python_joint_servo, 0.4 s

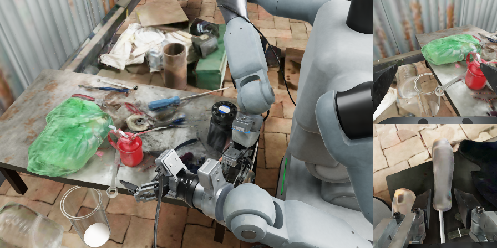R joints -156 -80 88 122 104 -17 36, 209 184 20, 7 56 -83, 97 -22 -7, 33. L joints 98 -62 -73 -135 -37 35 27, 421 331 246, 93 -26 -26, -27 -96 -4, 101. Camera 169 717 859, 21 -66 -72, -95 -31 0
right.servo_j([-2.719, -1.396, 1.535, 2.125, 1.822, -0.302, 0.620])
right.gripper.move(0.033)
left.servo_j([1.714, -1.086, -1.273, -2.352, -0.654, 0.606, 0.466])
left.gripper.move(0.101)

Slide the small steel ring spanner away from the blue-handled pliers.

right.servo_j([-2.655, -1.376, 1.604, 2.177, 1.908, -0.343, 0.635])
right.gripper.move(0.034)
